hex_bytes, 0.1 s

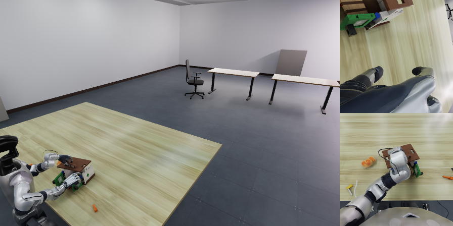R -605 894 935, 16 63 76, 54 -70 46, 41, tips -2 69 136, 0 124 134, -12 81 87, -26 81 86, -39 85 77. L -774 938 1133, 40 91 -14, 27 3 96, 13, tips 3 81 132, 3 110 132, 12 82 88, 27 82 88, 40 85 79. Camera 1109, 0 41 91, 100 0 0

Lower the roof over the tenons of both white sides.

8008008008008008008468008008008008008008008008008008008008008008007EA7F280F8007F3809FFF800800800800800800800800800800800800800800800
